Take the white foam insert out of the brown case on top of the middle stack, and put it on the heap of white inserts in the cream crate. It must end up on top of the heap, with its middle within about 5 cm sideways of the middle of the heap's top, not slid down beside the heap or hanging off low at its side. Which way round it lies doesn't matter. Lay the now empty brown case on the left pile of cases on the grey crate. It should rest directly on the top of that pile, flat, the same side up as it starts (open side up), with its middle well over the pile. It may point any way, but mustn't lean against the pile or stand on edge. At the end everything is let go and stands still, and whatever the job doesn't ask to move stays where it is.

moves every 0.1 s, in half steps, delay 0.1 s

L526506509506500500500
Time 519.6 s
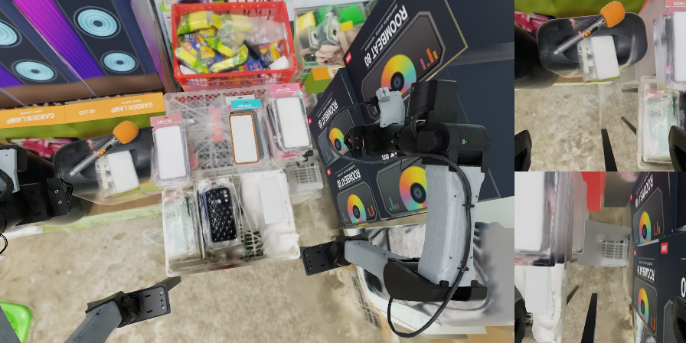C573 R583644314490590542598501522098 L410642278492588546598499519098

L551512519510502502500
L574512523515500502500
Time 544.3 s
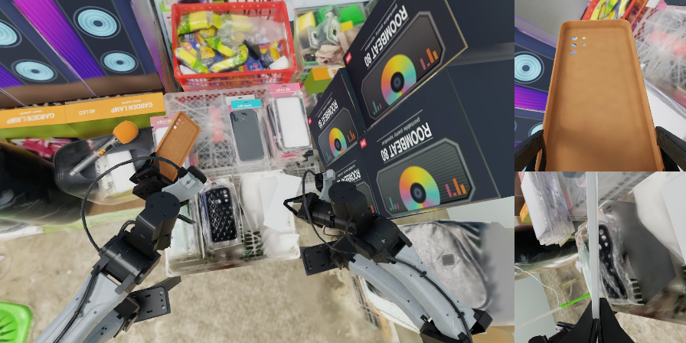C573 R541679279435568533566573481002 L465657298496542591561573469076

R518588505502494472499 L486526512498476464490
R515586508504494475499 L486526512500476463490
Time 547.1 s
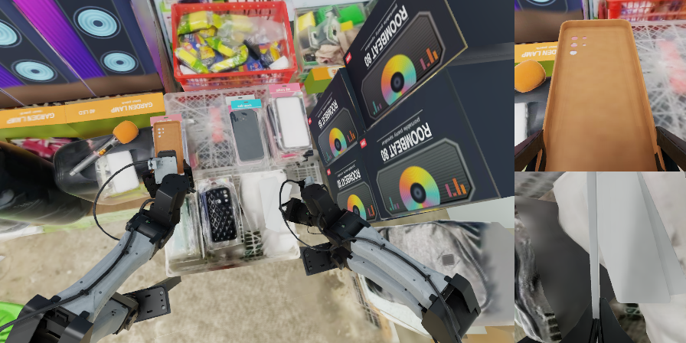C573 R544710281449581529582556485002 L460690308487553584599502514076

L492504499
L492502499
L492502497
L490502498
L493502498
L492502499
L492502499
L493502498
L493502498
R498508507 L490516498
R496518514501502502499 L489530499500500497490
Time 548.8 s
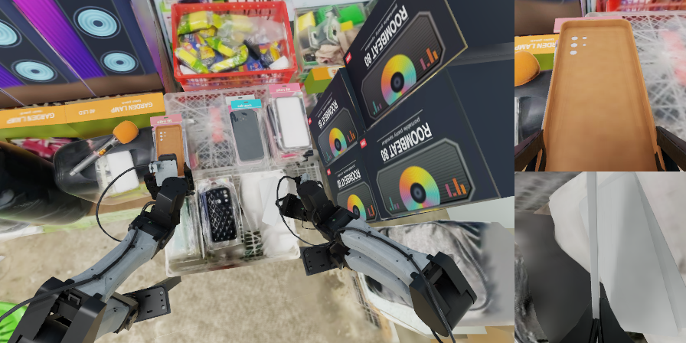C573 R542716286449580532581557485002 L460696308489553584599500513076

R513534481495498497514 L490512498
R511530479495498497511 L492508499
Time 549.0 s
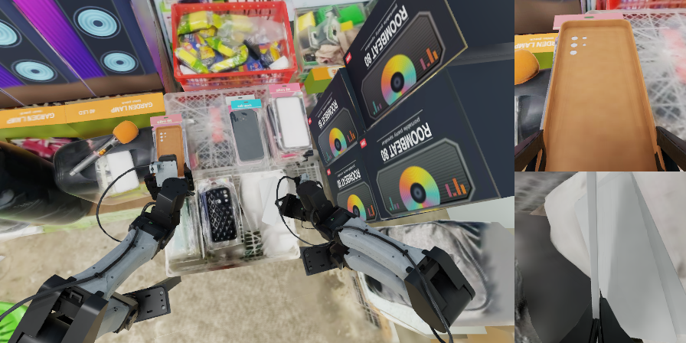C573 R542718286449580532581557486003 L460698308489553584599500513076

R510524481495498497521 L492506499498496501516
R510524481495500497513 L493504498500496500516
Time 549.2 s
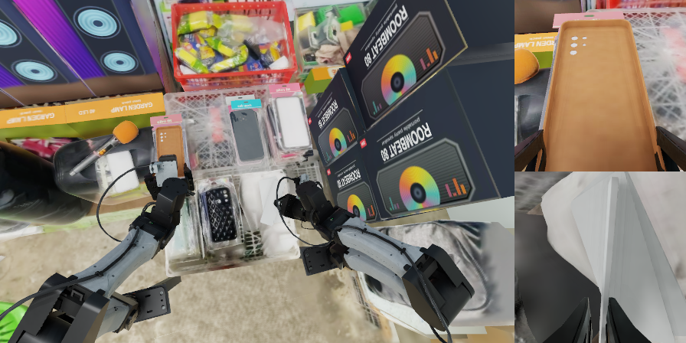C573 R542719286449580532581557486013 L460698308489553584599500513076

R511522482496498498520 L492500499500496500511
R513520481496498498514 L493498498
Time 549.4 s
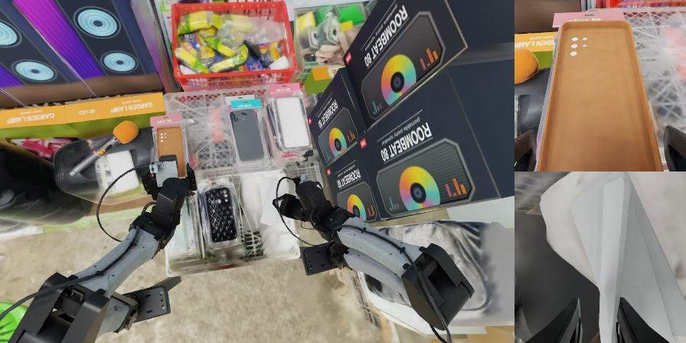C573 R542719286450580531581557486029 L460698308489553584599500513091

R514520480493498498521 L492484499
R514518480496498498515 L492470499
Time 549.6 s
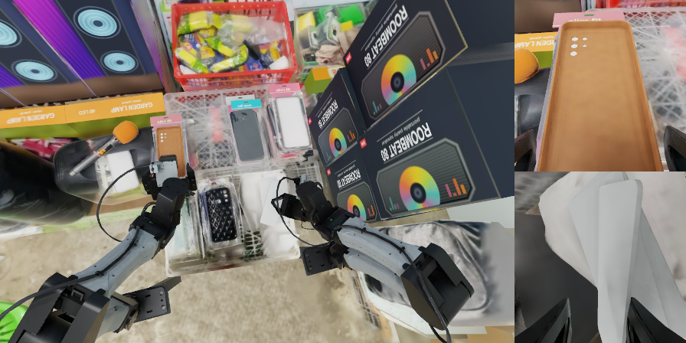C573 R542719286450580532581557486039 L460698308489553584599500513091

R519514476496498498515 L493438498
R524512473494498500508 L497398503510498496500
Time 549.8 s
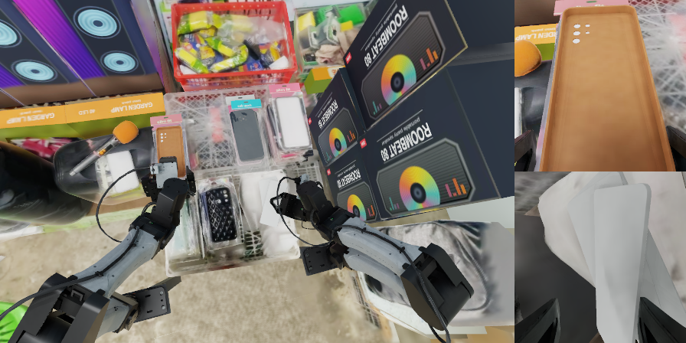C573 R543719286450581532581556485055 L459700306488557581599503513091

R533496471 L493376495513496494500
R538484467 L490372485516496494500
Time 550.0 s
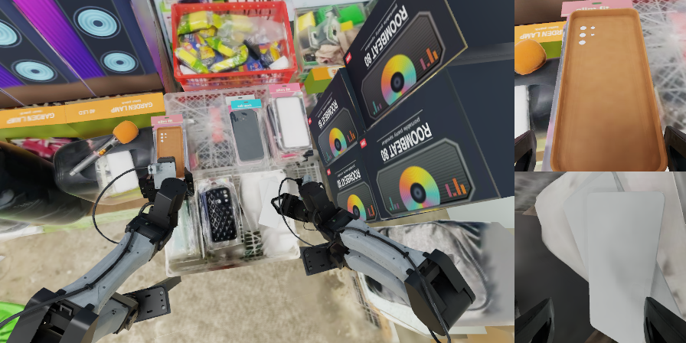C573 R544719285450581532581556485061 L458697305487559580599504513091

R526480472 L491396487516496494500
R523462475503494503500 L483408480516496494500
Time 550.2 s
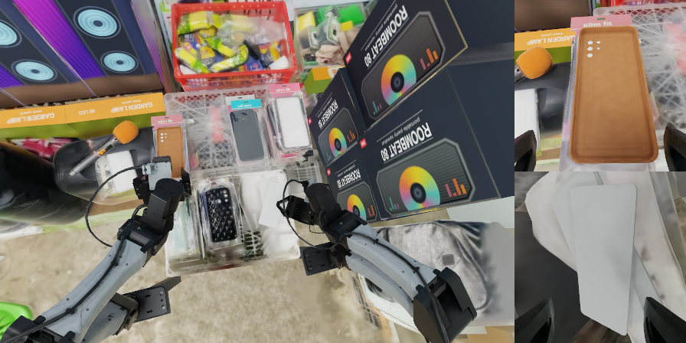C573 R549717282452582530582555482061 L457688302488558581599503513091

R530446471501494502500 L474414470512496495500
R521442484505494506500 L476424476512496495500
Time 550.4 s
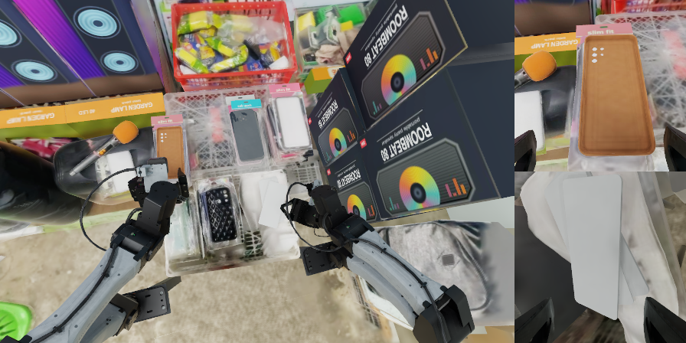C573 R553716279453584528583552481061 L456684300488557581599503513091

R503446503511494509500 L486438491513496494500
R499468498505492506500 L490460498507496496500
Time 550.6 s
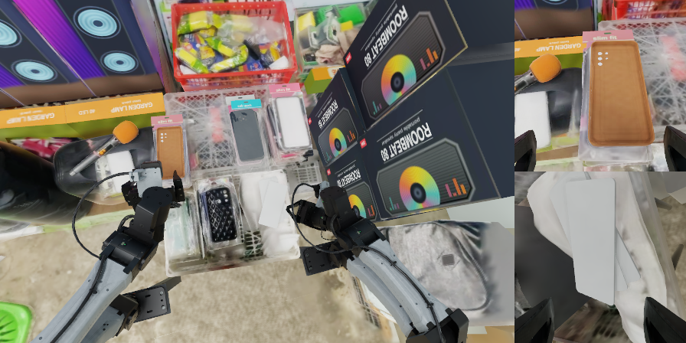C573 R555710278453583530582554481061 L454680297488556582599502513091

R499478493504494505500 L490468498506496498500
R499478496504494505500 L489462499509498498500
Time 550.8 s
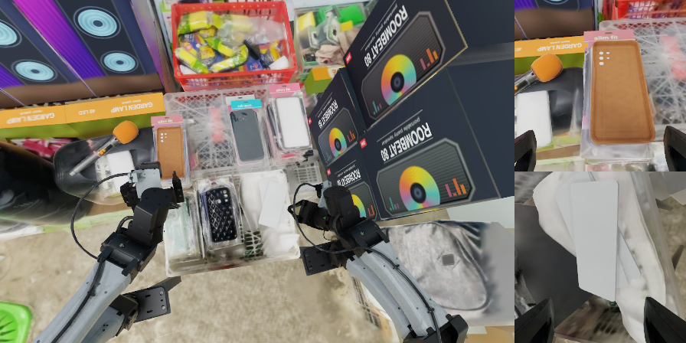C573 R556709278452583530582554482061 L454680296488556582599502513091

R500476497504496505500 L489458499510498496500
R500478497502496506500 L490464498507498496500
